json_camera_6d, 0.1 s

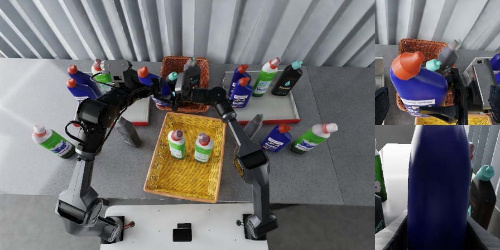R -106 -127 817, -98 -10 17, 17 -89 42, 43. L -131 -137 662, 31 -50 81, 94 6 -33, 100. Camera 926, 1 -44 -90
{"right": {"position": [-0.106, -0.127, 0.817], "rotation": [-0.106, -0.443, -0.890, 0.168, -0.891, 0.423], "gripper": 0.043}, "left": {"position": [-0.131, -0.137, 0.662], "rotation": [-0.112, -0.862, -0.494, 0.943, 0.064, -0.326], "gripper": 0.100}}

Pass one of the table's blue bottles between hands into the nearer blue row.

{"right": {"position": [-0.102, -0.134, 0.789], "rotation": [-0.065, -0.406, -0.912, 0.169, -0.905, 0.391], "gripper": 0.000}, "left": {"position": [-0.129, -0.129, 0.698], "rotation": [-0.068, -0.909, -0.412, 0.958, 0.055, -0.281], "gripper": 0.100}}
